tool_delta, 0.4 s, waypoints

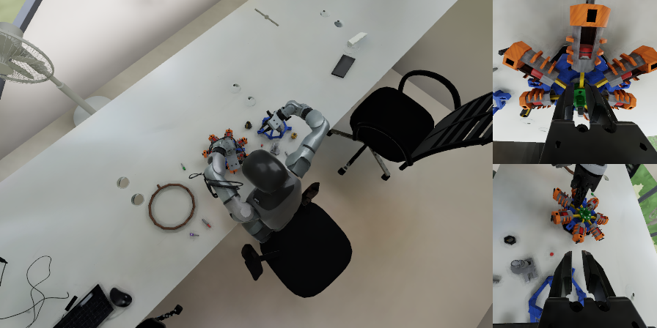R 74 1088 521, -70 63 -32, -64 -38 67, 13. L -94 1162 414, -7 99 11, -93 -3 -36, 15. Camera 1235, -1 95 30, 100 1 0

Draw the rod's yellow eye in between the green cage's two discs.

R500500500500500500501 L499502513499499500501
